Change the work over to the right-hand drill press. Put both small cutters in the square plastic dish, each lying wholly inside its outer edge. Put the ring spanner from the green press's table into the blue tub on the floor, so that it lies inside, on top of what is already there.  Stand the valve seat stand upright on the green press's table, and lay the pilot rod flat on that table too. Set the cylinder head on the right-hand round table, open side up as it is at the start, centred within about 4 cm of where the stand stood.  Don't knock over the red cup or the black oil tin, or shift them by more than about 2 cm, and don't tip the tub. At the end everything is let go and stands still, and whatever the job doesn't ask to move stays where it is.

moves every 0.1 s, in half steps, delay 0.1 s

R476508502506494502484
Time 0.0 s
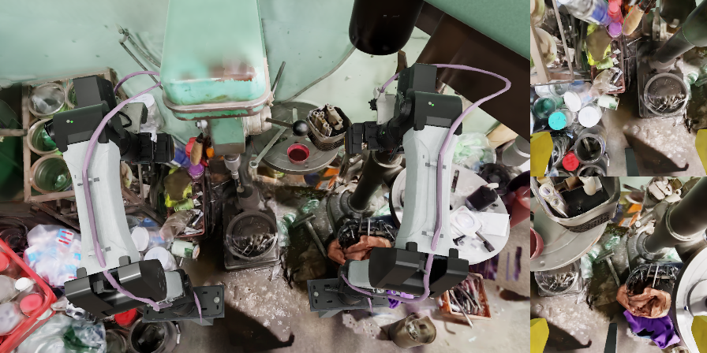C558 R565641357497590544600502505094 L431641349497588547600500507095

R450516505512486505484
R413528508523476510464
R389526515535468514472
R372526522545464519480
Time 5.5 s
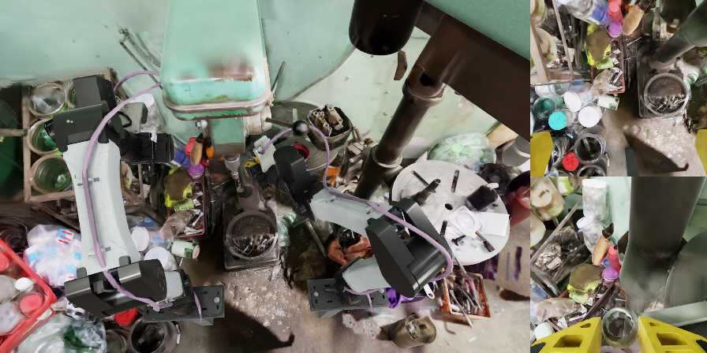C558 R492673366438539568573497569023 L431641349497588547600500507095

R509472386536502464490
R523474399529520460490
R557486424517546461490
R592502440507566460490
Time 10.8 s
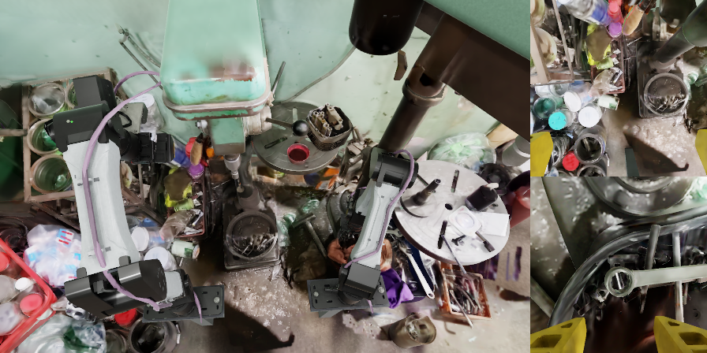C558 R587763357521594526597482486044 L431641349497588547600500507095

R479368479508530503500
R471384458504536504500
R471392448502540506500
R473398446502540504500
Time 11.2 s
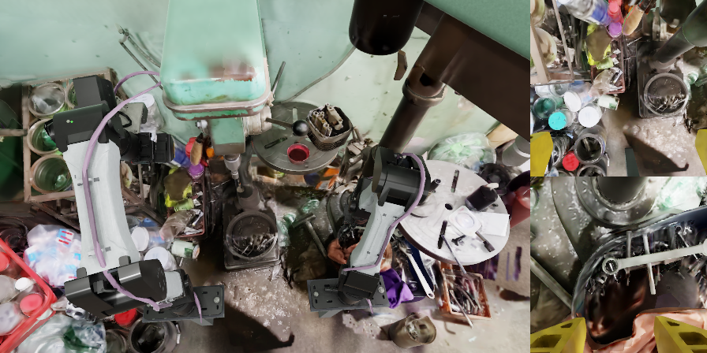C558 R583742354525593528595483472044 L431641349497588547600500507095

R476400444502540504500
R482402443502538502500
R486404439502536502500
R498400434502536502500
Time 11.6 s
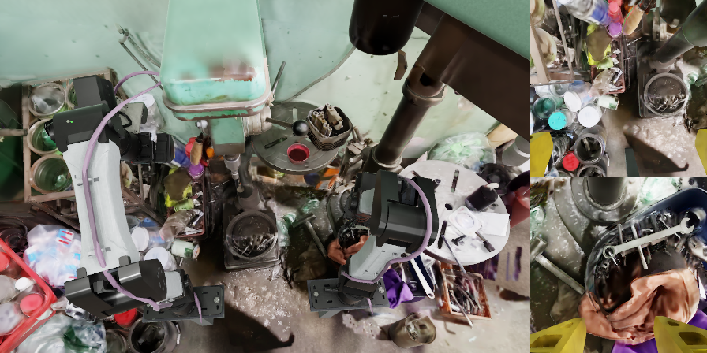C558 R581725349528591529589487456044 L431641349497588547600500507095

R505400428502536502500
R517394423502538500500
R525386421504538498500
R545380425509542493500
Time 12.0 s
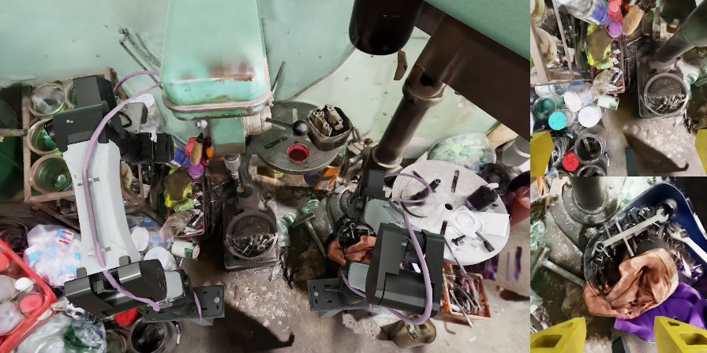C558 R582708340533590529581490442044 L431641349497588547600500507095

R557382426511542491500
R581404431511544487500
R600422438511542485500
R614434449515538483500
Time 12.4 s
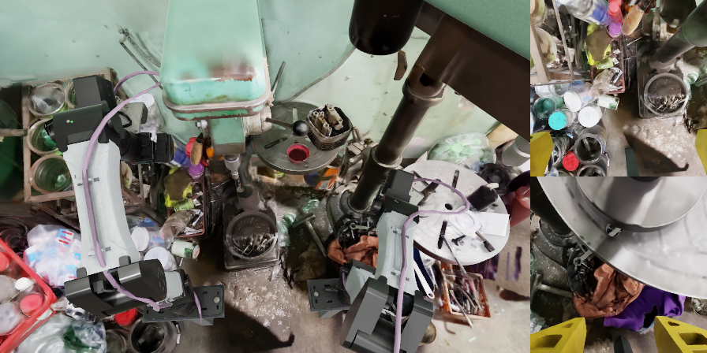C558 R595693329544586525562491422044 L431641349497588547600500507095

R619434460519532479500
R616430476526524476500
R615428488530518474500
R609432495530514474500
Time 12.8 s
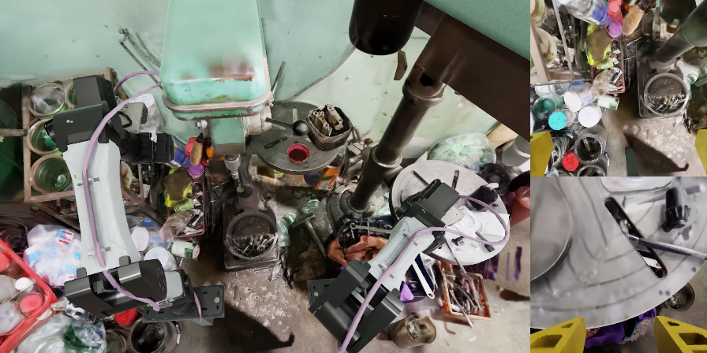C558 R612689318554582517542492410044 L431641349497588547600500507095

R604436499528512474500
R592448506526506474500
R585458512524504474500
R567470518520500477500
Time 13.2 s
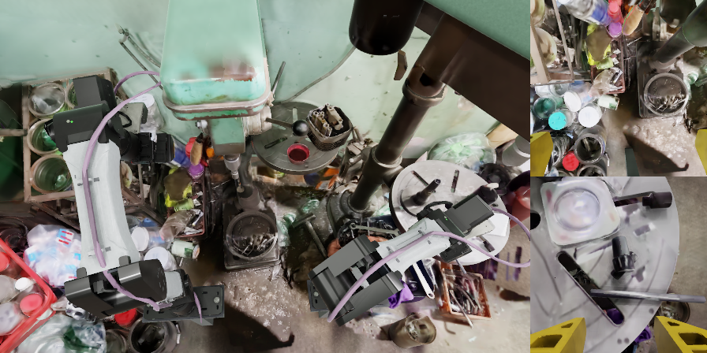C558 R625687314560578518532497405044 L431641349497588547600500507095

R552480526515496479500
R534478524513494483500
R523476518511496485500
R517474513509496487500
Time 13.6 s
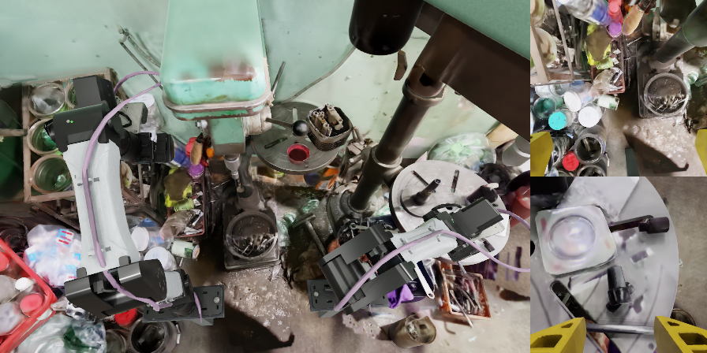C558 R630688316562575521533499405044 L431641349497588547600500507095

R513476511507498488500
R511478511507498488500
R509480509507498490500
R507482509507498490500
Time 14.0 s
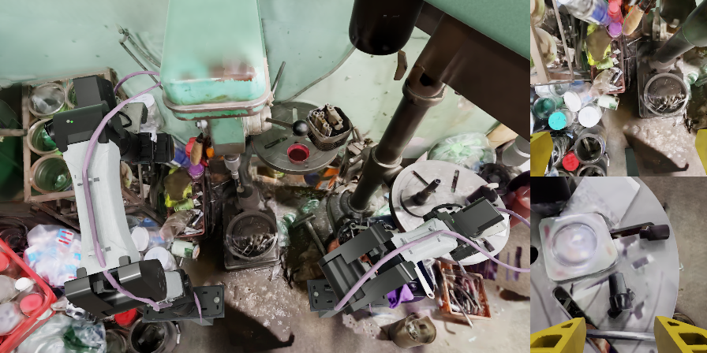C558 R631687317564574522533499406044 L431641349497588547600500507095

R506484506505498492500
R504488504
R502494502
hold
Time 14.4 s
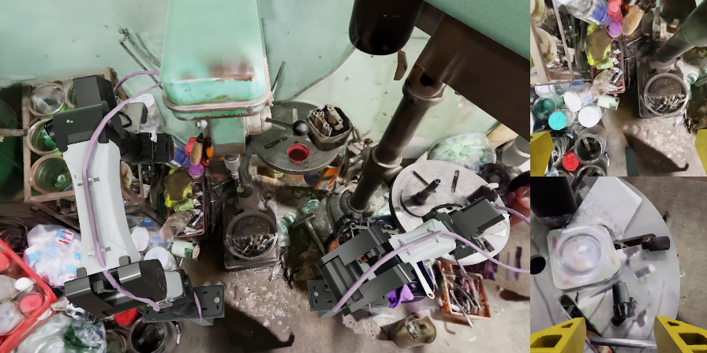C558 R631685317566571524533500406044 L431641349497588547600500507095

hold
hold
R506522500500508502500
R514542501500516502500
R524558500500516502500
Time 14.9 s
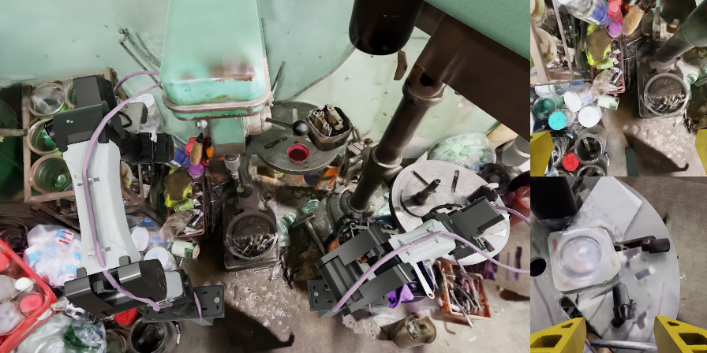C558 R632687317567571523532500405044 L431641349497588547600500507095

R530560500500514500500
R532542500500510496500
R532524502502508494500
R526508500502508494500
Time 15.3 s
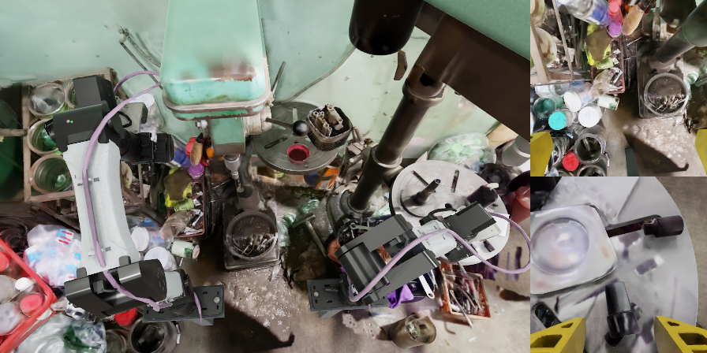C558 R634696318565573520530500404044 L431641349497588547600500507095

R518502499502506494500
R510502497500506498500
R506504494500506500500
R504506494498506502500
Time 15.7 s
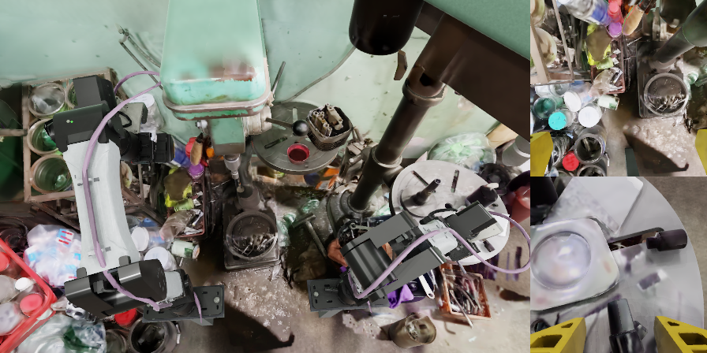C558 R636696319567571521529500404044 L431641349497588547600500507095

R503508492498506502500
R502506494
R502502496
hold
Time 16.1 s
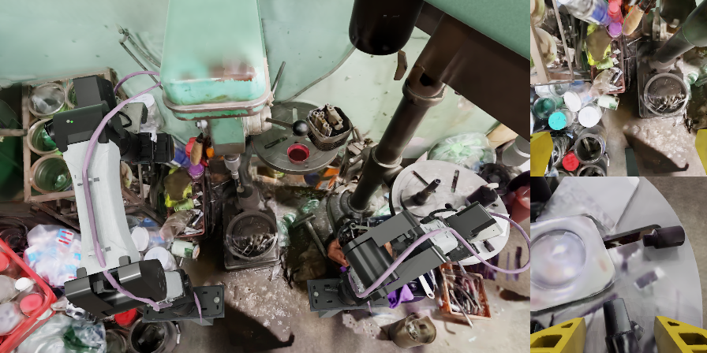C558 R636697318567572519527500404044 L431641349497588547600500507095

hold
hold
hold
hold
R502498502502500500464
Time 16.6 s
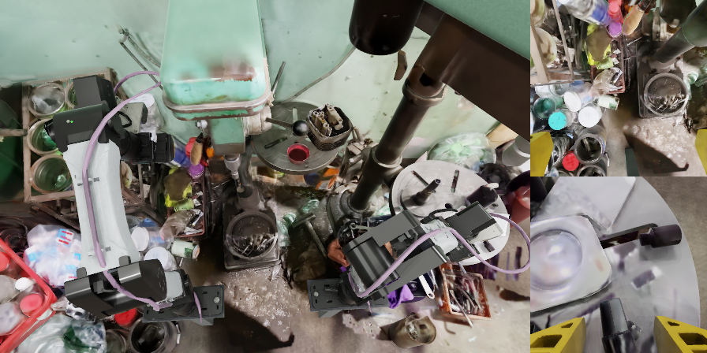C558 R636697318567572518527500404044 L431641349497588547600500507095

R502498502500500500464
R502498502500500500481
R502498502500500500485
R502498500500500500485
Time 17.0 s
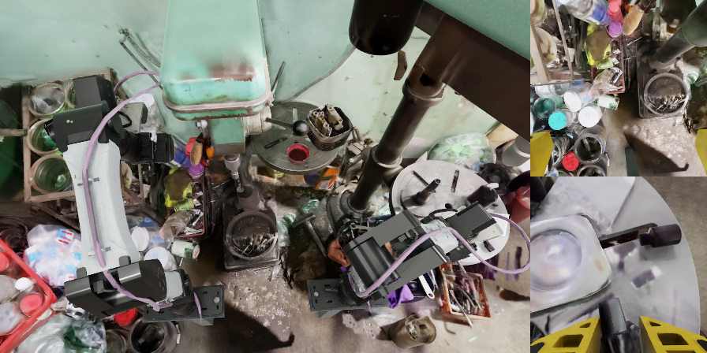C558 R637697318567572518526500404024 L431641349497588547600500507095

R502498500500500500485
R502476500
R500454502
R510436527502488498490
R517428549502478496490
R525450572502464498490
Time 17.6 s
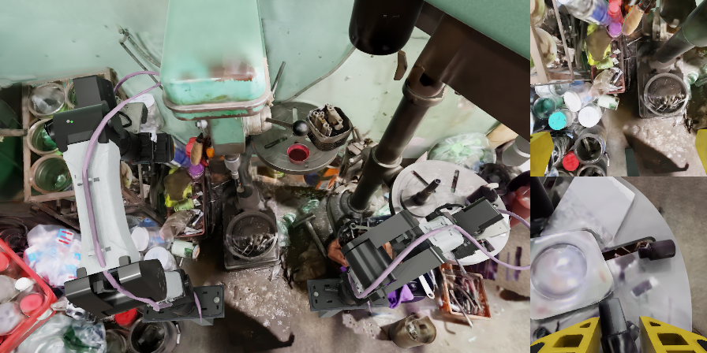C558 R639689320568571520528500404024 L431641349497588547600500507095

R524478588500454502490
R518510587498450504490
R515518583498452504490
R510520563500462498490
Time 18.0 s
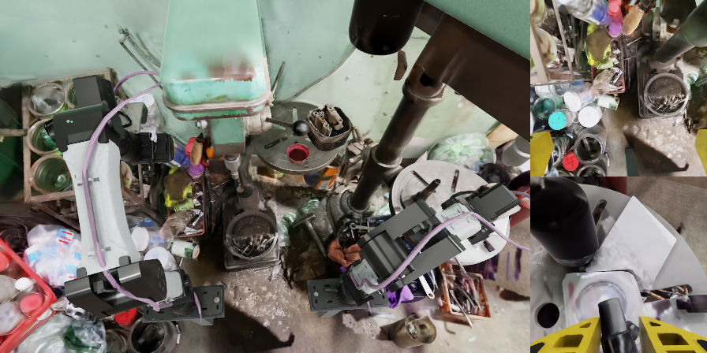C558 R644689330561574530545500410024 L431641349497588547600500507095

R509518549502472494490
R506516532505480492490
R500518524505486492490
R497514518504488494490
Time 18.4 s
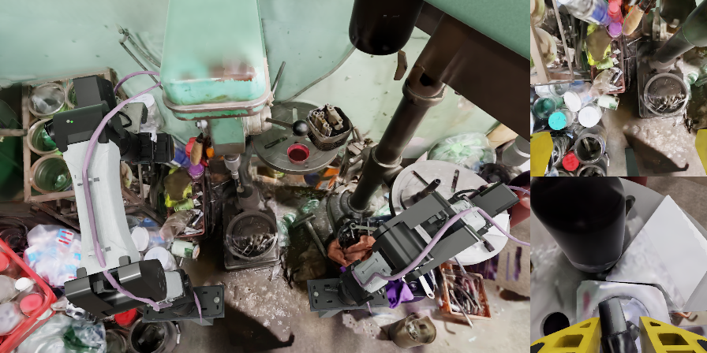C558 R646692335558573535551500414024 L431641349497588547600500507095

R491512513502490496490
R493504514502490496490
R491502511502492498490
R489504511502492498490
